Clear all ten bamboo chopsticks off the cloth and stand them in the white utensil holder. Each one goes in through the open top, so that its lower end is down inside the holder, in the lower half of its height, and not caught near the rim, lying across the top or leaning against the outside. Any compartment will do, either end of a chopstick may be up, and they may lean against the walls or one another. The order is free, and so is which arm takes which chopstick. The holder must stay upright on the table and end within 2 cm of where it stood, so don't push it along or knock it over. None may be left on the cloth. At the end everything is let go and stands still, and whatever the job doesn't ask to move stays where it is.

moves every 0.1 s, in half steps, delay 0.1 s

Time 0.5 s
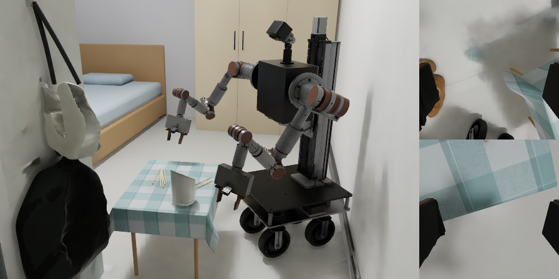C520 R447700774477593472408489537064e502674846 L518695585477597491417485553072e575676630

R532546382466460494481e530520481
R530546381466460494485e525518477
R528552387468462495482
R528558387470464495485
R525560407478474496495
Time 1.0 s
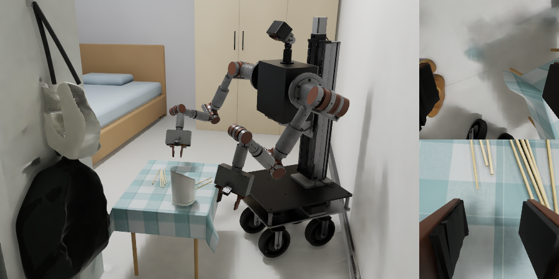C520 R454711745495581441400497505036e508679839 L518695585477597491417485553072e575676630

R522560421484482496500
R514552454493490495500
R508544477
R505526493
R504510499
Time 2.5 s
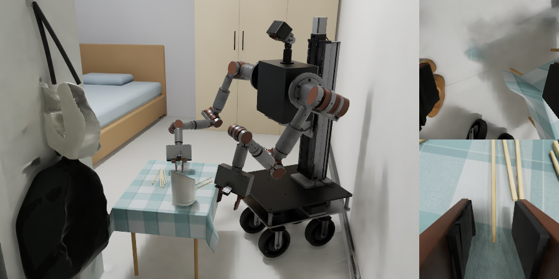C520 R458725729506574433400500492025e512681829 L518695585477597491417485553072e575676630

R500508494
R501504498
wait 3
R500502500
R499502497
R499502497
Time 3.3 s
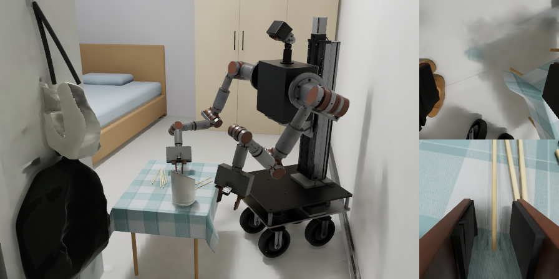C520 R458726728506574433400500491024e512681828 L518695585477597491417485553072e575676630

R501504498499502502500
R498504499
R500504500
R500504500
R500504500
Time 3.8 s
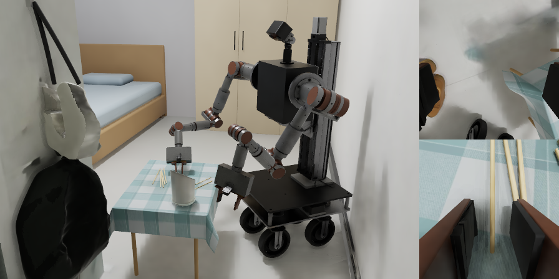C520 R458727727505574433400499492024e512681828 L518695585477597491417485553072e575676630

R500504500
R500504500
R500504500
R500504500
R500504500
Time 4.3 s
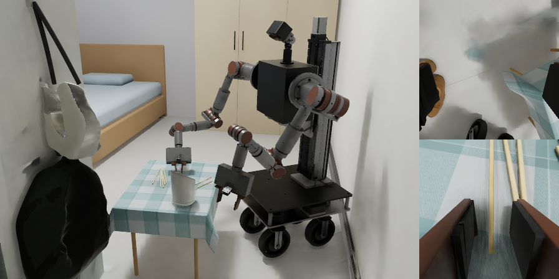C520 R458728727504574433400499492024e512681827 L518695585477597491417485553072e575676630

R500504500
R500504500
R501504498
R500500500
R500500500
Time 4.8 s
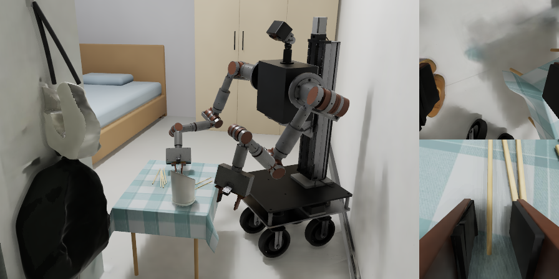C520 R457728727504574432400499492024e512681827 L518695585477597491417485553072e575676630

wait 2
R500502500500500500476
R500500500500500500476
R502500501500500500495
R503502499
hold
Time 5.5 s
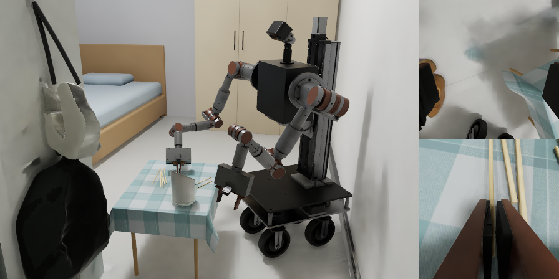C520 R457728727504573432400498492004e512681827 L518695585477597491417485553072e575676630

hold
hold
hold
hold
hold
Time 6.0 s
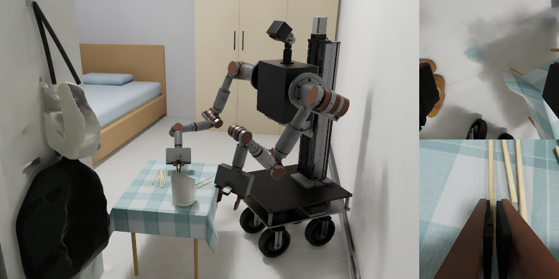C520 R457728727504573432400498492004e512681827 L518695585477597491417485553072e575676630

hold
R500478500502498501497
R498458499501496503497
R495420490503486514497
R498394487509478522497
R494378476512468532497
R494374470514462539497
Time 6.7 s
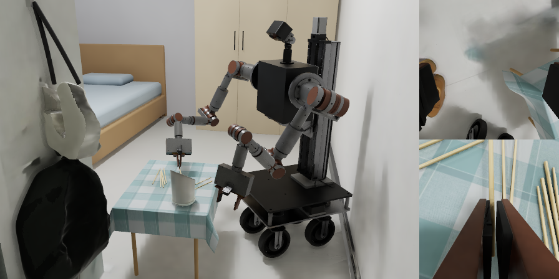C520 R459708724504579439404486475004e502675824 L518695585477597491417485553072e575676630

R493372461516456544497
R494374457517452547497
R492376452516450549497
R493380449518450549497
R495382443518448551497
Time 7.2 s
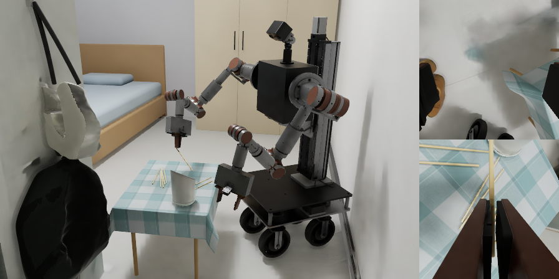C520 R458677714493588453438459433004e482655809 L518695585477597491417485553072e575676630

R495384438520446552497
R496390435520448552497
R496392428518448551497
R497396420518448549497
R499402415518448549497
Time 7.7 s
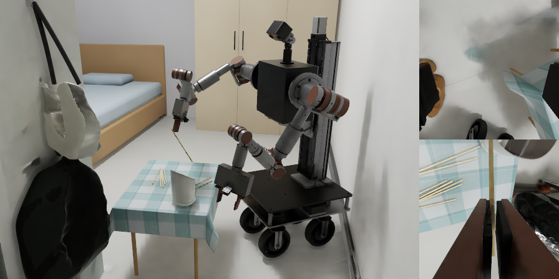C520 R457652698474588460495458410004e473632791 L518695585477597491417485553072e575676630

R498412406518450549497
R499420397517452547497
R501436386517456542497
R501454381516462538497
R503474393511470529497
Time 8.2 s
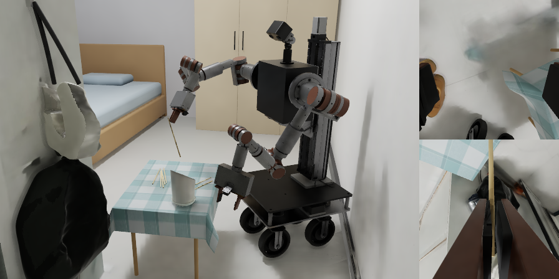C520 R456632668454578458553486416004e480608769 L518695585477597491417485553072e575676630

R506492402509476522497
R504504429506484513497
R504504453504492508497
R502504477
R505498493
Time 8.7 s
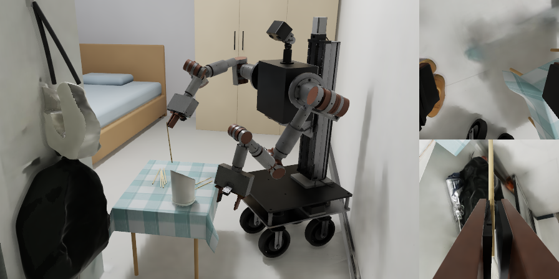C520 R456632651450574456564498423004e490601758 L518695585477597491417485553072e575676630

hold
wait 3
R503516503
R507530509499500497497
R509560512
R509580512498500499497
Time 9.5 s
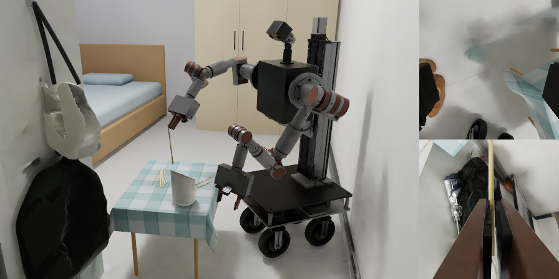C520 R457635652450574455564497424004e490604759 L518695585477597491417485553072e575676630

R509596510
R508602507
R511604506
R511602506
R509586505
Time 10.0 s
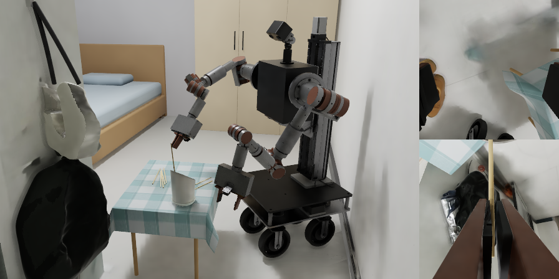C520 R459660654451574454564496424004e489619763 L518695585477597491417485553072e575676630

R509576505
R507552505
R505534504
R502518501501500498514
R502510501501500498509
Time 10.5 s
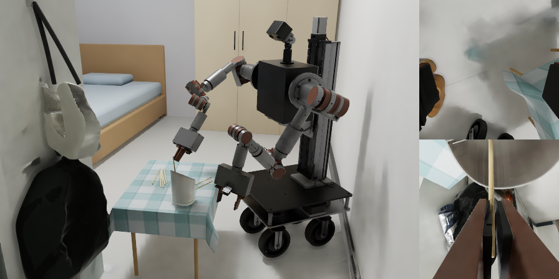C520 R461675655451574455564496424007e490628765 L518695585477597491417485553072e575676630

R500504500
hold
hold
hold
R511484510
R522466521
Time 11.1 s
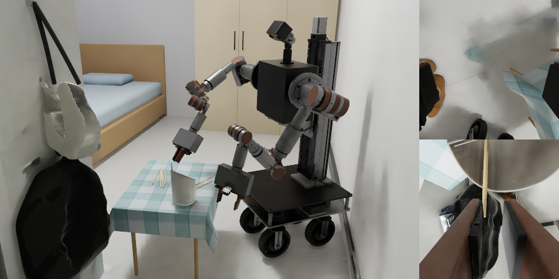C520 R462675656451575455564496424013e489628766 L518695585477597491417485553072e575676630

R546454544504500495500
R567448569508498490500
R577480581514494484500
R578518596523496478500
R572554594527496474507
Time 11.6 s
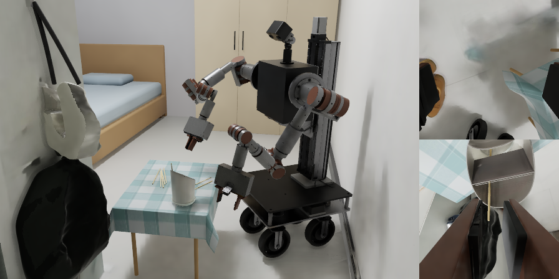C520 R477668672460583462566497425013e485628771 L518695585477597491417485553072e575676630

R565576585531494469507
R561590579531494467508
R554598575531494467505
R551608572534494465507
R546612566533494467505
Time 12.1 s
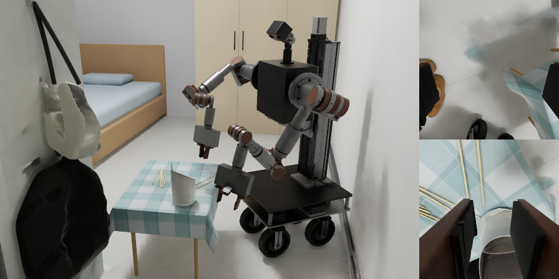C520 R495693697492599491570499428029e487639776 L518695585477597491417485553072e575676630

R541614562530496470500
R540618559527496472500
R532608546521496478500
R526594535516498485500
R518570521509498493500
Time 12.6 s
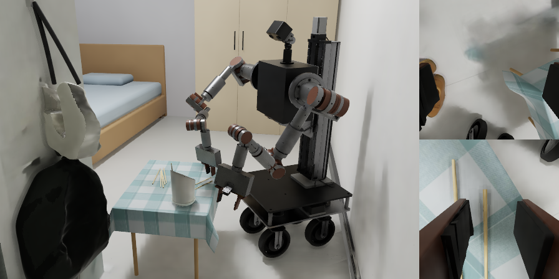C520 R503720709514598512572499430030e493648778 L518695585477597491417485553072e575676630

R509550512
R502524505
R503506503
hold
hold
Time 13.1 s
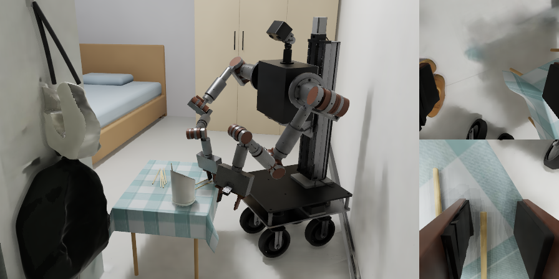C520 R505729711515598514572499431030e496651778 L518695585477597491417485553072e575676630

hold
R498502506501502498493
R495504513503502497493
R496504511
R499502504
hold
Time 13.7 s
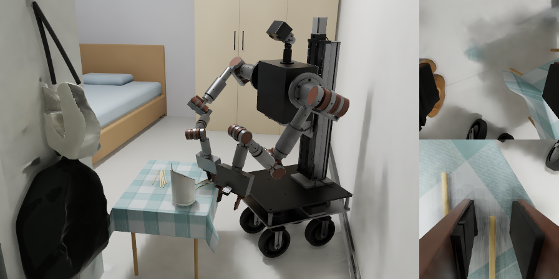C520 R504729713516597516572499431024e495652778 L518695585477597491417485553072e575676630

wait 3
R501502503
R501504503497500501500
R502504501
R501504503
R499504502
R500504500
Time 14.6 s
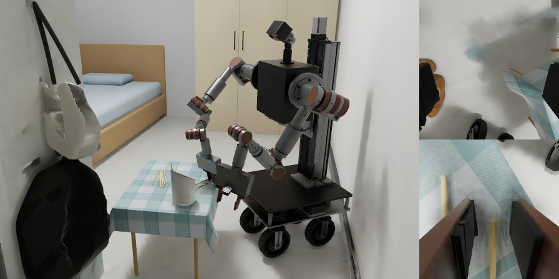C520 R505730714516598515572498431024e495652780 L518695585477597491417485553072e575676630

R502504501
R500504500
R500504500e492492499
R500504500e492490499
R500500500
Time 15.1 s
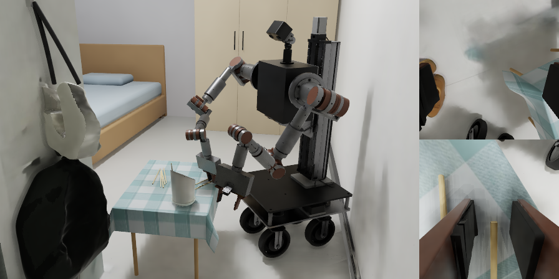C520 R505731714516598515572499430024e494652780 L518695585477597491417485553072e575676630

R500500500
R497500501
R499498502
hold
R500500500500500500476
R500500500500500500476
hold
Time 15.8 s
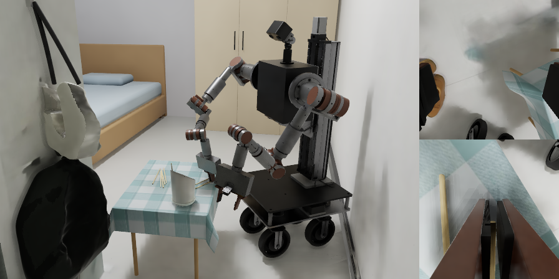C520 R505731714516598515572499430004e494651780 L518695585477597491417485553072e575676630

hold
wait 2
R499478497499502497497
R498454495499504497497
R493418485492518487497
R490390475487530476497
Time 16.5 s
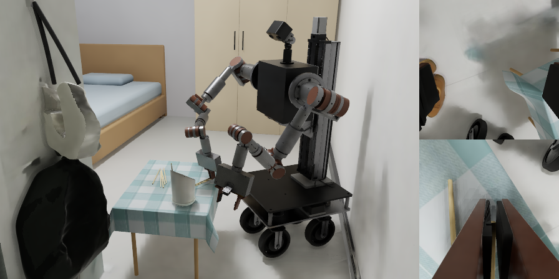C520 R505724713520597513569495428004e492650781 L518695585477597491417485553072e575676630

R482382468484538469497
R479376463479544463497
R478378460476552460497
R477380458476556455497
R475386457475556453497
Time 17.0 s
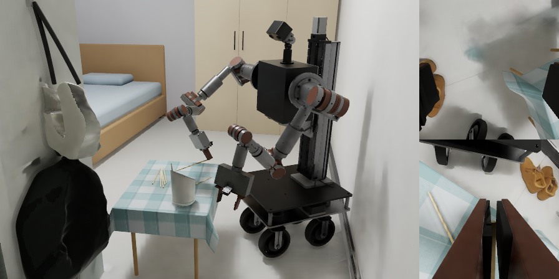C520 R500688702553582477522461411004e485650789 L518695585477597491417485553072e575676630

R475388453475558453497e519544528
R475394451475558451497e532554522
R474394448472560447497
R472398447472560447497
R470402442473560450497
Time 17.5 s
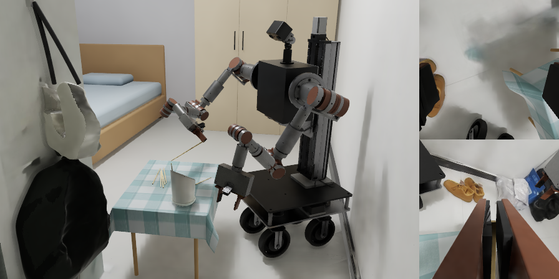C520 R493657688555541428450447431004e493661794 L518695585477597491417485553072e575676630

R468404437473560450497
R466406435473558450497
R463418425477554453497
R458420417477554453497
R455430407475550457497
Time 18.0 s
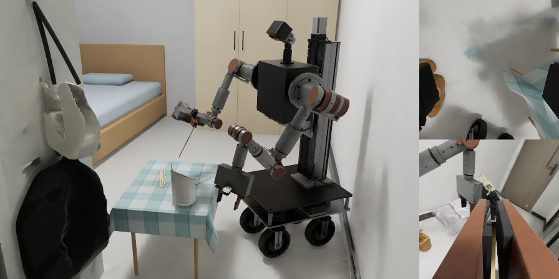C520 R481632668516503401405472484004e513671786 L518695585477597491417485553072e575676630

R450442399478546460497
R454468403484536467497e542472437
R461486409485526476497e513468454
R473502435492516487497
R485502454495508492497
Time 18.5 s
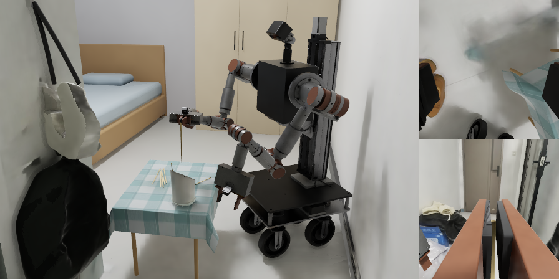C520 R469625645483488402402498518004e526666772 L518695585477597491417485553072e575676630

R491502478498504495497e484492498
R499500496e481502510
hold
hold
hold
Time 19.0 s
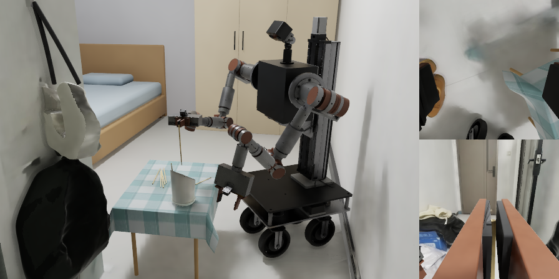C520 R467626642481488403402500520004e525665770 L518695585477597491417485553072e575676630

R499516502
R497534501
R499562504e483520534
R499584508e486524539
R500602511
R503604510
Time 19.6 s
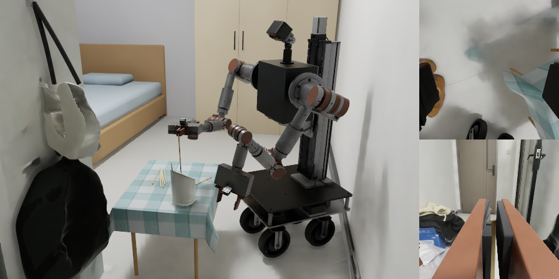C520 R467640643481487403402499520004e524668775 L518695585477597491417485553072e575676630

R505604510
R502604511e525510503
R501590509e511506504
R502578507
R500554506
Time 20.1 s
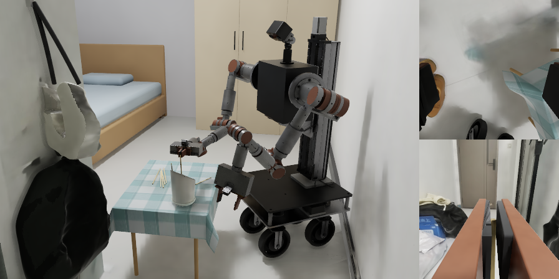C520 R468668646481488403402499519004e531671776 L518695585477597491417485553072e575676630

R501534504
R499516502500500500514
R500508500500500500508e486504510
Re485504512
hold
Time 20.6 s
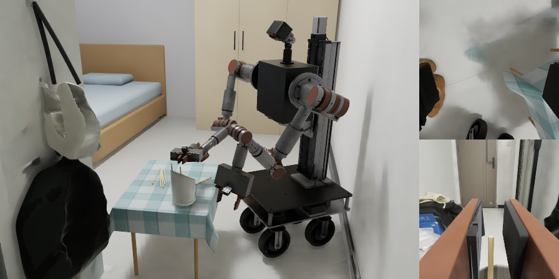C520 R467672646480488403402501520013e531671776 L518695585477597491417485553072e575676630

hold
hold
R502486518
R507474534
R513464569510504497500
R514464579517506493500
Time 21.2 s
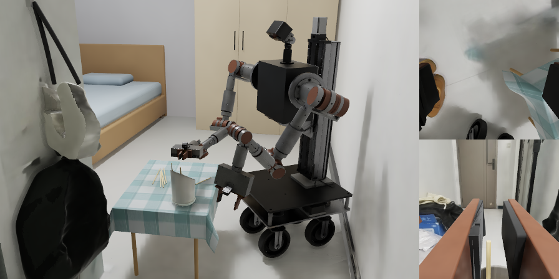C520 R468667654478491403402503521012e528675786 L518695585477597491417485553072e575676630

R516474561513504498500
R525476541509496499500e444504571
R524482539514498497500
R489508547519512494500
R485508588535520485500e607530481
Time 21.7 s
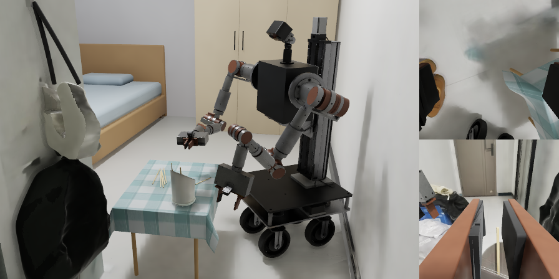C520 R472662667476505403403505524012e521680803 L518695585477597491417485553072e575676630

R497540603553522472507e618522456
R487576600560528469507
R489600564560526469508
R489608536561524467506
R489612519561524467507e453460430
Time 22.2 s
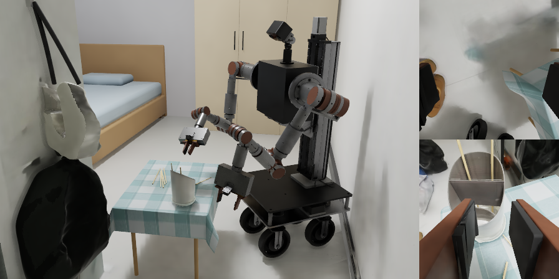C520 R471686688468564430413511549025e534679791 L518695585477597491417485553072e575676630

R487610506558524470506e431452437
R483616500556520474500
R484618496552518474500
R490600492537514479500e439436444
R491586490527510484500e438440460
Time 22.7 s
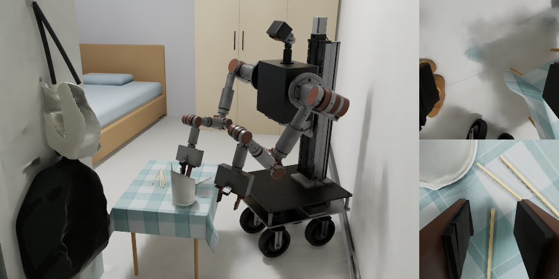C520 R469715689479594472426504567030e524667774 L518695585477597491417485553072e575676630

R488566498517504493500
R496540494505502498500
R499520497
R500504500e488496504
Re489498507
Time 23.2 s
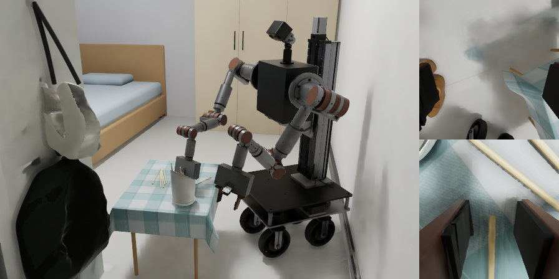C520 R467728688484597483429501570030e516659768 L518695585477597491417485553072e575676630

hold
hold
hold
R500502500502500501490
R500504500502500501490
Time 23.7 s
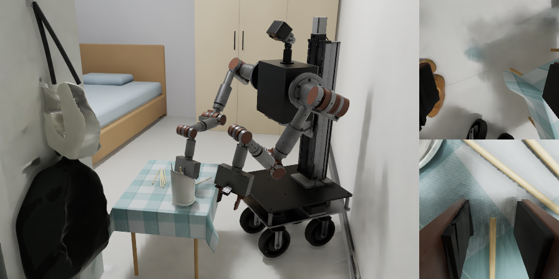C520 R467728688484597483429500570027e515659769 L518695585477597491417485553072e575676630

R500504500
R500506500e480496508
R500506500e477494511
R495504502
R499504502
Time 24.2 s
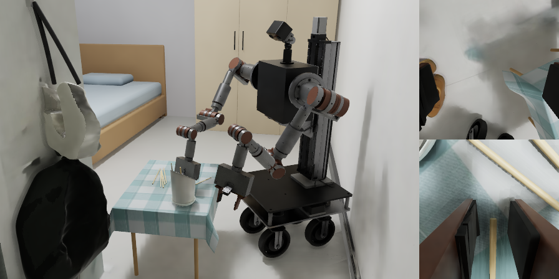C520 R467730688484597484429500570021e512658770 L518695585477597491417485553072e575676630

R500504500
R500504500
R500504500e483494507
R500506500e480492508
R495502502
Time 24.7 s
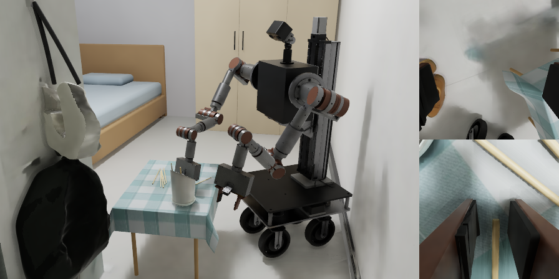C520 R467730687484597483429500570021e511658771 L518695585477597491417485553072e575676630

R499504502
R500504500
R500500500
hold
R499500502
hold
R500500500500500500479
R502500501500500500479
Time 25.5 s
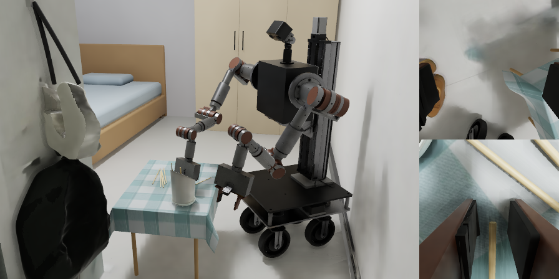C520 R467730688483597484429500570004e510658771 L518695585477597491417485553072e575676630

hold
hold
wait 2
R501480504
R500460511497500501497
R498426512488498509497
